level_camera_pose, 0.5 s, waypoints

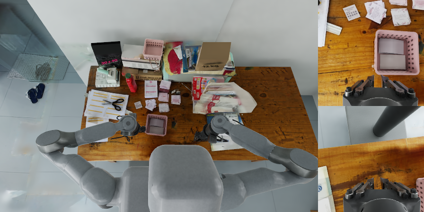R 261 1181 249, -21 97 -7, -97 -20 13, 18. L -87 1179 317, 19 96 19, 98 -18 -10, 18. Camera 1322, 2 92 38, 100 -2 0
R565795312479597493403480513018 L478795329519596519598482490018

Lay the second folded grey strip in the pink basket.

L475795328519596518598483490018
